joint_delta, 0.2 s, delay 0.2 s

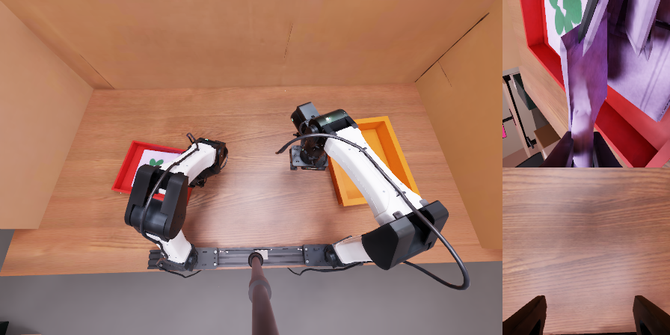R joints 22 97 86 -80 -1 23, 281 -141 177, -2 0 -100, -4 -100 0, 55. L joints -18 111 65 -73 -47 -31, 262 296 95, -9 80 -59, -5 -60 -80, 11. Camera 63 32 796, 33 -1 -94, -2 -100 0

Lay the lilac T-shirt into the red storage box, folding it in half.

R459465475492498436501 L491542472534476457489
